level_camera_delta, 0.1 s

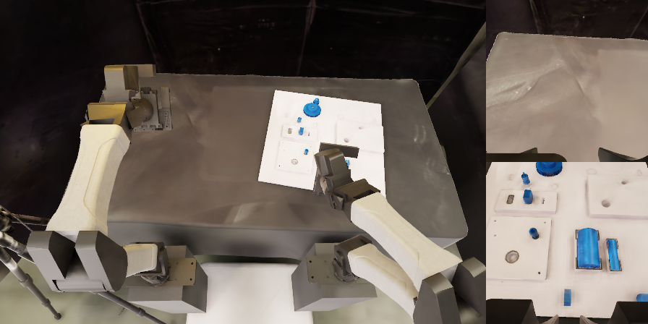R 226 779 369, 14 73 66, 98 -2 -18, 25. L -241 609 476, -1 69 72, 100 0 2, 73. Camera 821, -1 86 51, 100 1 0

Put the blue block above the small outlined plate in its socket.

R499492507505502501499 L500500500500500500500
